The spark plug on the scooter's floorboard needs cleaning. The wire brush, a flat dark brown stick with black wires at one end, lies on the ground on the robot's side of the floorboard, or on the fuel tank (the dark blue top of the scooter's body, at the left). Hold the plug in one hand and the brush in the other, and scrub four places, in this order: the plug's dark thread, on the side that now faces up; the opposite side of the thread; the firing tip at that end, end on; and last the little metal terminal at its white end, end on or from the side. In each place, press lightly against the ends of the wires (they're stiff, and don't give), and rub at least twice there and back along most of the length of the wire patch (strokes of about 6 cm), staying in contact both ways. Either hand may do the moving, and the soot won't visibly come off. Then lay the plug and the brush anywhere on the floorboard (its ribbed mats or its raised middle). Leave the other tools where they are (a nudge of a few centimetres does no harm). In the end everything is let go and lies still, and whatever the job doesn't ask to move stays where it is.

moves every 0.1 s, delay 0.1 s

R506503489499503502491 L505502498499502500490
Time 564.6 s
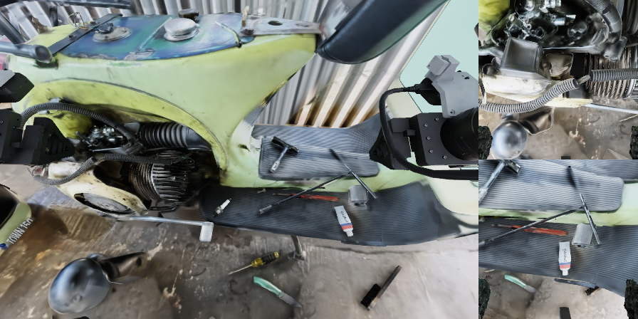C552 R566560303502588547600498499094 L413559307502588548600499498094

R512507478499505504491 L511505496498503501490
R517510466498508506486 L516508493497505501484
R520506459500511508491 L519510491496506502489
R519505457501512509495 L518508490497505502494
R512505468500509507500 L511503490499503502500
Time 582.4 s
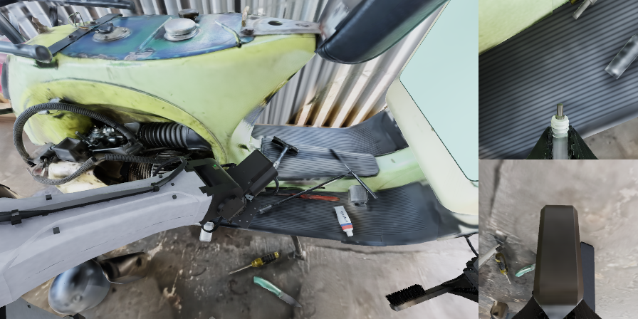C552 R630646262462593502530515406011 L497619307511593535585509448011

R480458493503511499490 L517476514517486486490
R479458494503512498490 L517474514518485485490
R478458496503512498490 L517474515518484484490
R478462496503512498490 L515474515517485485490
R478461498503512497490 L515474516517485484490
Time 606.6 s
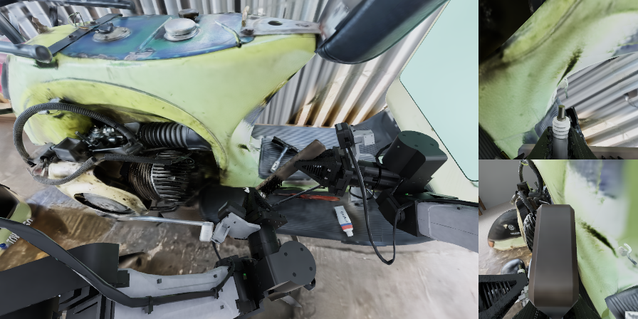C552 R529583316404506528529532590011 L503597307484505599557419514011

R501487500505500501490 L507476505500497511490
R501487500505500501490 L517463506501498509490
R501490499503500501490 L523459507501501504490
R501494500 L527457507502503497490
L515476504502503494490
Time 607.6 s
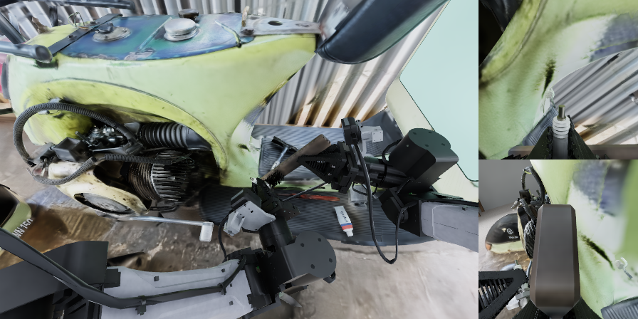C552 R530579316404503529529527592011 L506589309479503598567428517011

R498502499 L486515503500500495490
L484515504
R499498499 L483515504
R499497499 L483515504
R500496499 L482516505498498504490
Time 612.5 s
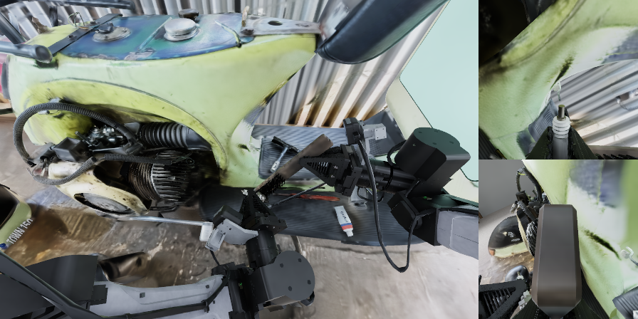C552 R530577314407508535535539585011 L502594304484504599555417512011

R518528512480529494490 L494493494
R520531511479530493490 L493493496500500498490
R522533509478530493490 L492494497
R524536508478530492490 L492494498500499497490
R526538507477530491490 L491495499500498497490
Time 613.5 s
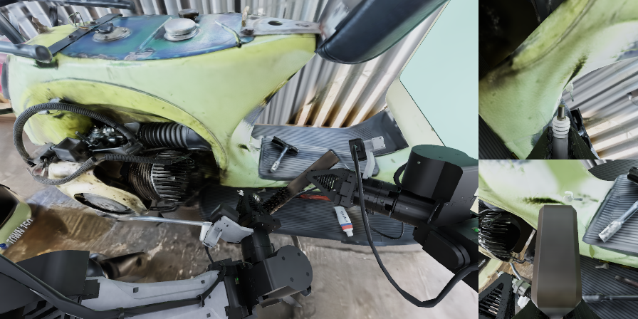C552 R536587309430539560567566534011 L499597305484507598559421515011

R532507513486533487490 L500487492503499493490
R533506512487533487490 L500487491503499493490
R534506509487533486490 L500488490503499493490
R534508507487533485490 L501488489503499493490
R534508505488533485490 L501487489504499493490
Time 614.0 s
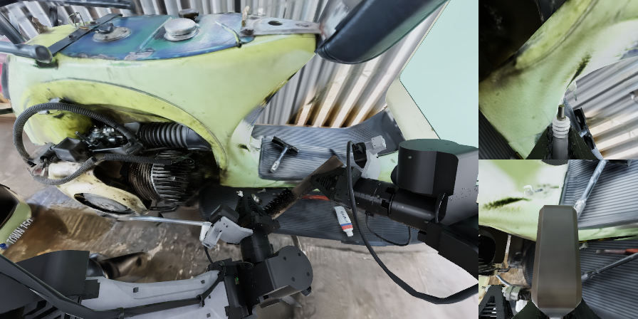C552 R539588308448557563574567501011 L499598305484507598560421516011

R534509504488532484490 L502487490504499493490
R534513503487532484490 L502488491504498493490
R533514503486531483490 L504491493503498493490
R533514503485530483490 L506493494503498494490
R532513504485529483490 L508496497503498494490
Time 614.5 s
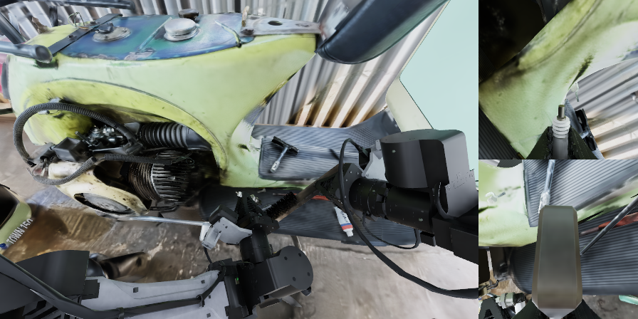C552 R541589305464571560574561472011 L498598305483507598560421516011

R531511504486529483490 L510499500503498495490
R530511503486527482490 L511503503502498496490
R529511503485527482490 L512503506502497495490
R530510504485526481490 L513502509502497494490
R530510503485525481490 L514504509502497495490
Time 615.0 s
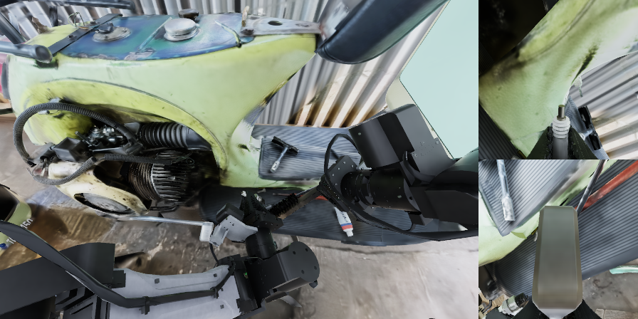C552 R542590304482587546564545438011 L501601307481508598560422518011

R530510502485524480490 L514509508501497496490
R529510500485523480490 L515510507501498497490
R529510500485522479490 L515510505501498496490
R526509500486519480490 L515511503502499496490
R524506500490514482490 L514509500502499496490
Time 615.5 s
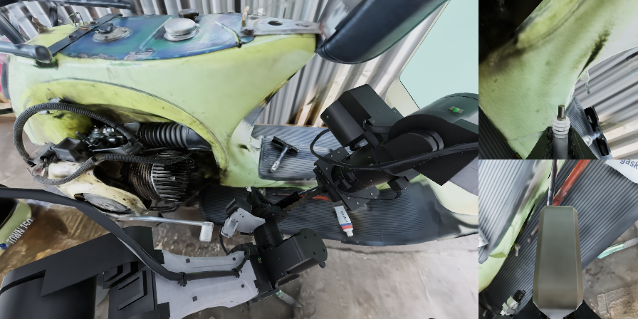C552 R544591304496596529548527417011 L504605312477509597559422521011

R522504501494509484490 L514507495502500497490
R519501502497506486490 L513504491503501496490
R517501503498503487490 L513504489503501497490
R515502504498502488490 L513506487502502498490
R515502505499501488490 L514507487502502498490
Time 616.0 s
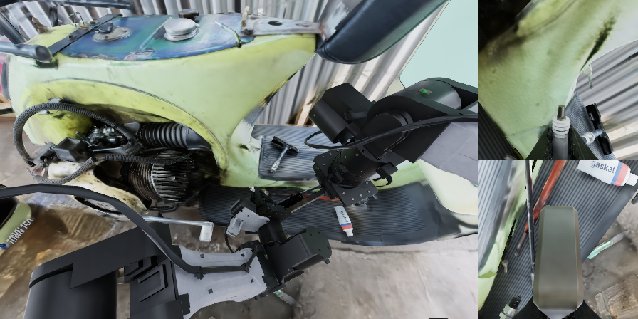C552 R546593304507598518536515408011 L507608314475508597558422522011

R514500506499500488490 L516507486502502498490
R513500507499499489490 L515506486502502498490
R512500507500499490490 L514505487502503499490
R511500508501499491490 L512505487501503499490
R510500508502498491490 L511505488501503499490
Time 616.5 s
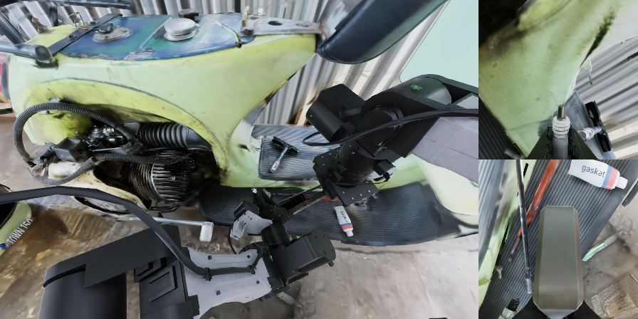C552 R547593303510598515535511407011 L508609313475507596558421521011

R510500508502498492490 L511505488501503499490
R510500507502498492490 L511504488501503498490
R509499507503499493490 L509503490501502498490
R508498507503500495490 L506500494
R506499507504500496490 L503497498
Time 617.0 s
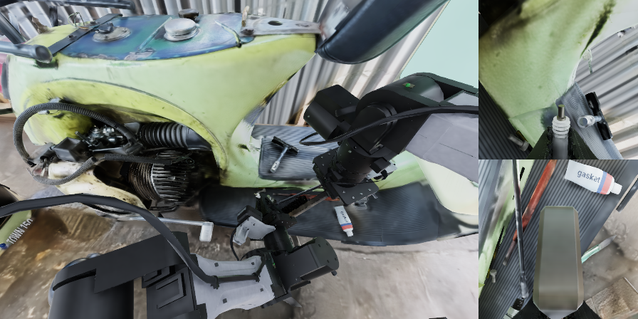C552 R548593303513598514537508407011 L510611310477507597558421520011

R505501504502500497490 L500496501
R506503501500500496490 L498496502
R506503498499500497490 L498496502
R505503497498500497490 L498496502
R503504496 L498496502
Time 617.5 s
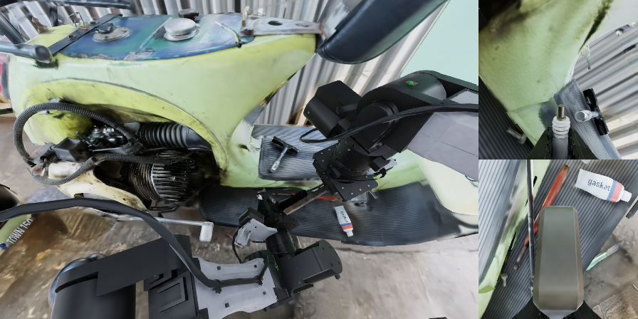C552 R548592306515597518537512408011 L511611310478507597557420519011

R502504496 L498497501
R502504496 L499497500
R502504495 L499497500
R502503495 L499497500
R502503495 L499497500
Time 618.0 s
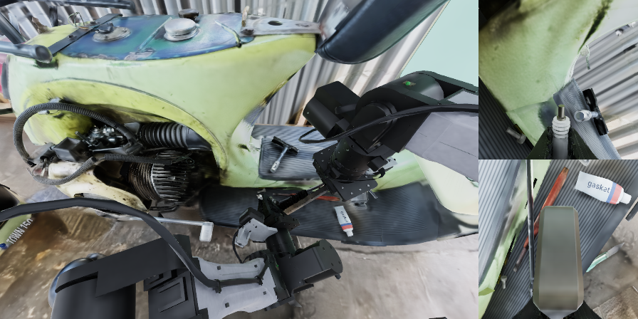C552 R549592306516597518537511408011 L511611310478507597557420519011

R502502495 L499497500
R502502496 L499497500
R501501497 L499497500
R501501498 L499498500
L499498500
L499498500
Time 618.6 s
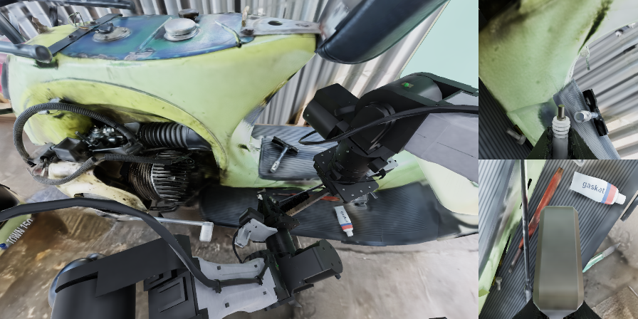C552 R549593305517597516537509408011 L511611310478507597557420519011

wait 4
L503498495501501500490
L505498491
L507499489502501501490
L509499488502502501490
L516492493501502501490
L521486499500502503490
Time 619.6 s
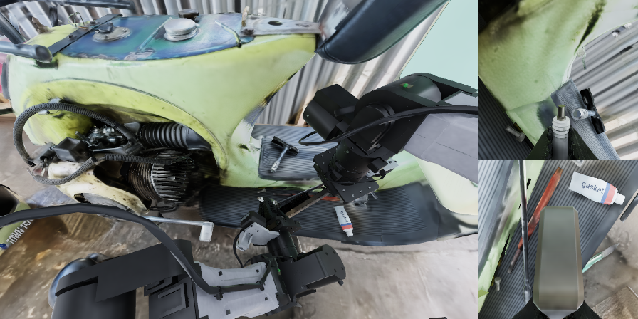C552 R549593305517597516537509408011 L512610307478505597559421518011

L529477505500501501490
L532474507500501501490
L527477507500501502490
L520485505499501503490
L511499503498501505490
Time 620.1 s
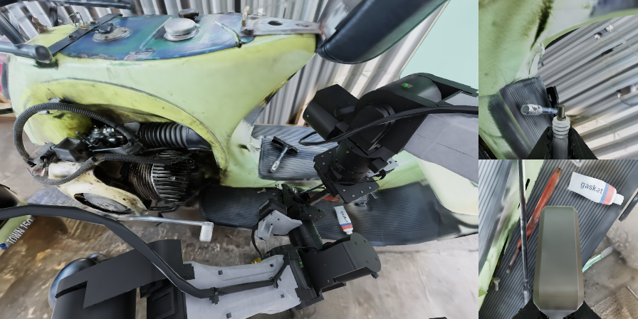C552 R549593305517597516537509408011 L522596310479504598553416515011

L507507501498501506490
L504511500498501505490
L504513500498501504490
L505512500
L505511500
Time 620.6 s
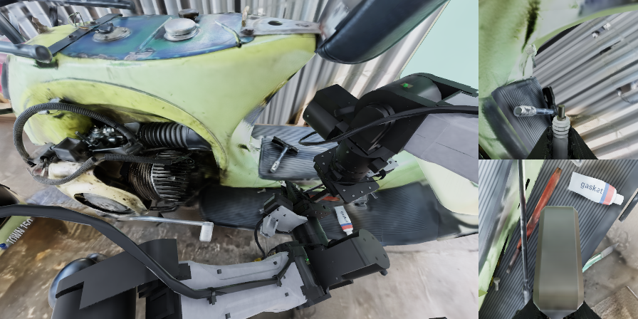C552 R549593305517597516537509408011 L523595310479504598556419516011

L505511500
L503512500
L502509500
L502504500
hold
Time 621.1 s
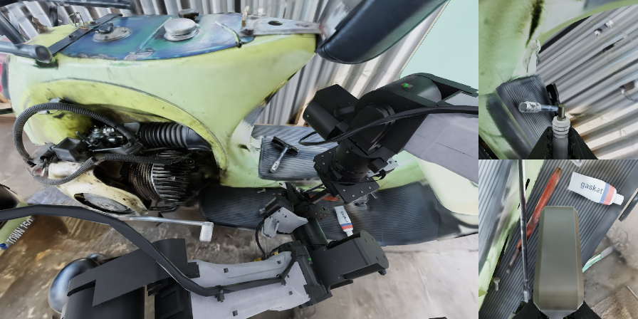C552 R549593305517597516537509408011 L524597310478505598557420516011

L502499500
hold
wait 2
L493507496501501498490
L484514492501501496490
L478521490501501498490
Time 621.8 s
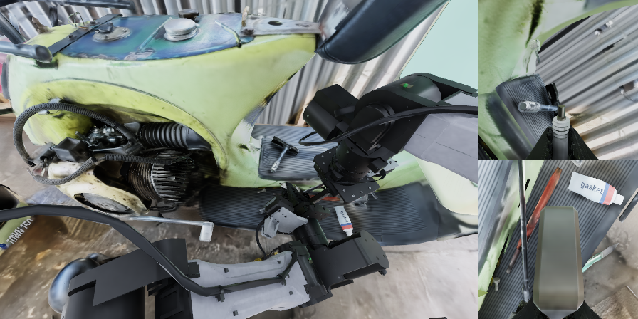C552 R549593305517597516537508408011 L523598310478505598557419516011

L478518490
L483508492501500496490
L487502493501500495490
L491497495501500496490
L491497495501500496490
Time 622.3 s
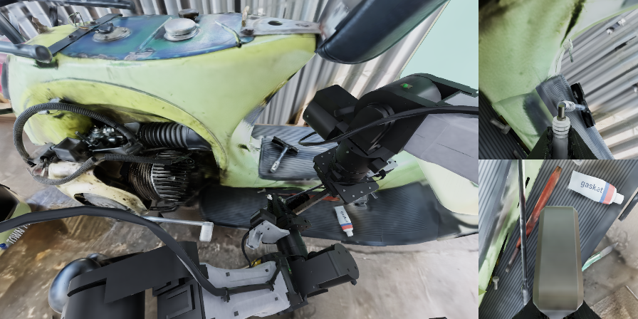C552 R549593304517597516538508408011 L517608308478505598558421517011

L490499495
L489501495500500500490
L489502496
L489502496
R500499502 L489503496499500502490
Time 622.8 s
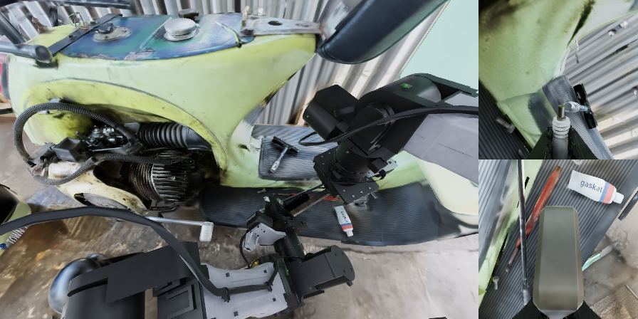C552 R549593304517597515538508408011 L516609308478505597556419517011

R500499502 L490502497
R500499502 L492500497
R500499502 L492499497
L493498497
R500499502 L494497498
